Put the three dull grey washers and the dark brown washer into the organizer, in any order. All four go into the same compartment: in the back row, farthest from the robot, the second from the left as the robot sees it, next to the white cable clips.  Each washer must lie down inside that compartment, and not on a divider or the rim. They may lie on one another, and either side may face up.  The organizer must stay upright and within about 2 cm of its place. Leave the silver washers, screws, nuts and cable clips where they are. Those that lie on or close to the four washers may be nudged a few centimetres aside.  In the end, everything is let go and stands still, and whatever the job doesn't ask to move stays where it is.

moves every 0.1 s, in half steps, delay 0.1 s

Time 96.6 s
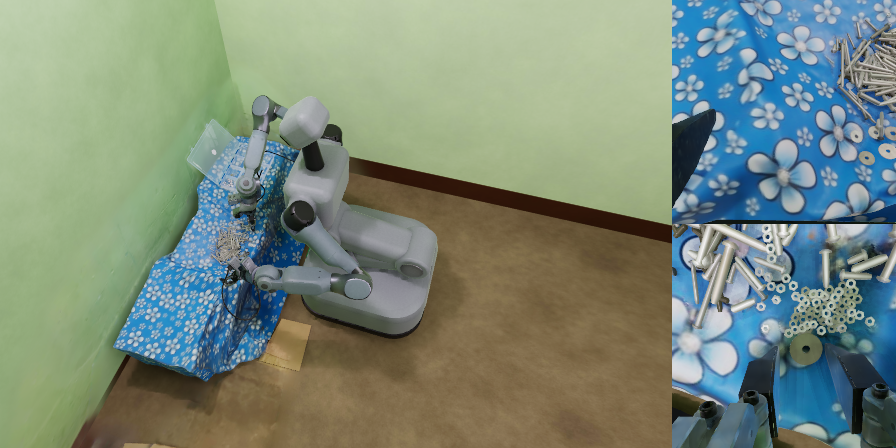C554 R399961570496600492476507597029e422846654 L381933496430557543554502584102e524888456

R505504504498500499495
R504504501500500500494
R506504500500500500494
R504504501500500497494
R504502501500498497494
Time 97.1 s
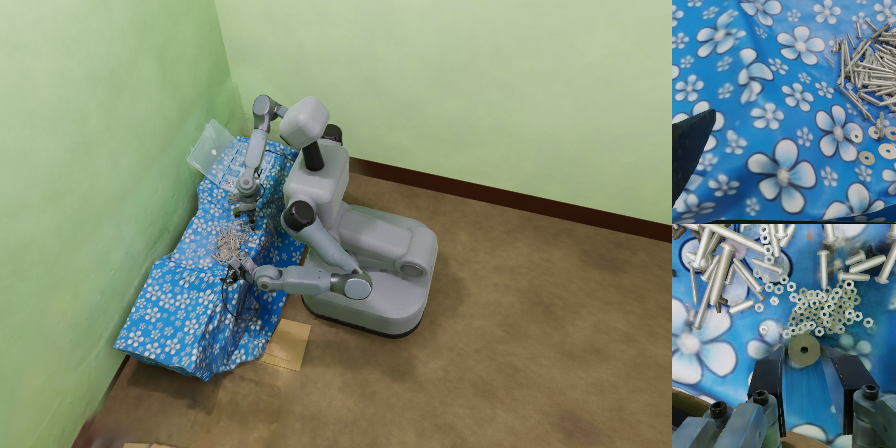C554 R399961570496600491476508597022e423846655 L381933496430557543554502584102e524888456

R504502501501500498494
R504502501500500500494
R504502501500500500495
R504502501501500498495
R507502501501500498507
